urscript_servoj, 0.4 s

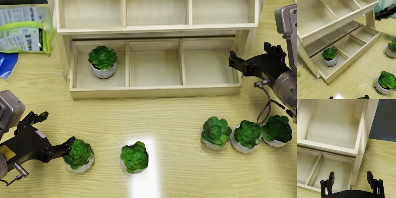R joints -7 18 -1 -126 26 62 -7, 460 -217 149, 80 15 -58, 17 -99 -2, 71. L joints 38 58 -16 -130 -39 34 -25, 340 196 138, 53 -57 -62, -74 -67 -1, 70. Camera 117 36 832, 36 -4 -93, -11 -99 0
servoj([-0.1209, 0.3183, -0.0197, -2.2042, 0.4489, 1.0825, -0.1170]) # right
rq_move(0) # right
servoj([0.6600, 1.0112, -0.2846, -2.2706, -0.6769, 0.5872, -0.4408]) # left
rq_move(3) # left

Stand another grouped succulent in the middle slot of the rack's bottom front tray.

servoj([0.9707, 0.9766, -0.4126, -2.2123, -0.5087, 0.3153, -0.6190]) # left
rq_move(0) # left
